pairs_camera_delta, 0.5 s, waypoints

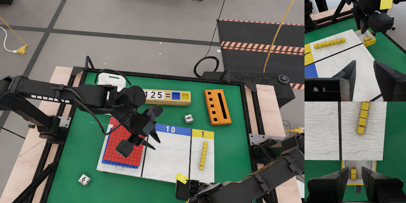R 168 303 626, 1 30 95, 99 13 -6, 23. L 8 138 582, 65 70 29, -59 71 -39, 23. Camera 824, 2 -45 -89

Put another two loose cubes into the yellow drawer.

R: position x=+10 y=-31 z=+19 rotation rx=+0.1 ry=+2.1 rz=+3.9 grip=+1 | L: position x=+0 y=+0 z=+0 rotation rx=+0.0 ry=+0.1 rz=+0.0 grip=+1
